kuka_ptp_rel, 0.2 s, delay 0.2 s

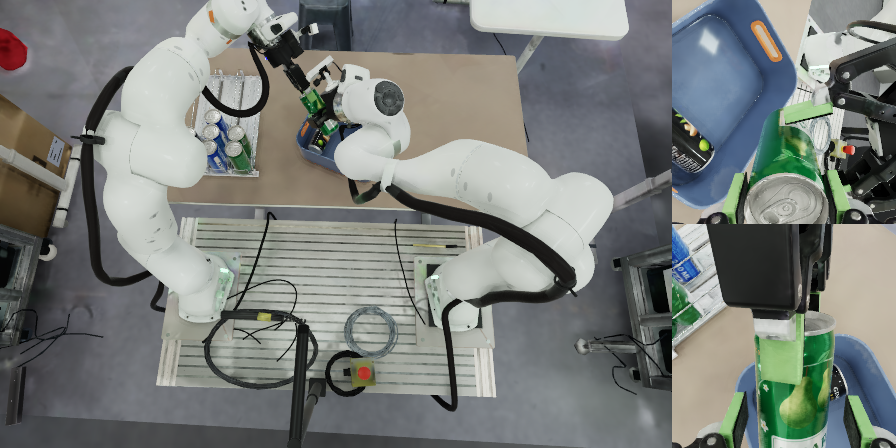R joints 25 -12 22 -137 13 164 -8, 418 35 224, 43 45 -78, 73 -69 0, 66. L joints -35 14 21 -97 -49 81 51, 446 66 239, -54 -57 -62, -59 -26 76, 53. Camera -194 -26 1155, 29 1 -96, 3 -100 0

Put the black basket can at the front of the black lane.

R: PTP_REL {A1 -1.26, A2 -0.41, A3 0.81, A4 0.31, A5 -0.39, A6 -2.02, A7 5.16}
R: GRIP(65.6)
L: PTP_REL {A1 -0.44, A2 -5.32, A3 -0.10, A4 -5.98, A5 4.99, A6 2.78, A7 2.54}
L: GRIP(12.6)
